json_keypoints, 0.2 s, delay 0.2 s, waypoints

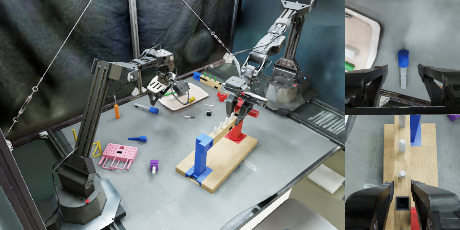R -98 -40 157, -10 50 -86, 98 20 0, 20. L 265 14 71, 20 7 -98, -37 93 -1, 48. Camera -573 586 755, 63 -49 -60, -62 -79 0
{"right": {"points": [-85.5, -99.5, 260.5, -117.6, -43.7, 157.2, -78.4, -35.8, 157.1]}, "left": {"points": [241.7, 6.2, 188.8, 252.7, 45.6, 71.0, 278.0, -17.1, 71.8]}}

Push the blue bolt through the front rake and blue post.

{"right": {"points": [-86.5, -98.3, 266.7, -108.7, -37.5, 165.2, -89.1, -33.7, 165.2]}, "left": {"points": [245.9, 9.7, 177.1, 256.4, 49.4, 59.3, 282.3, -13.6, 60.1]}}
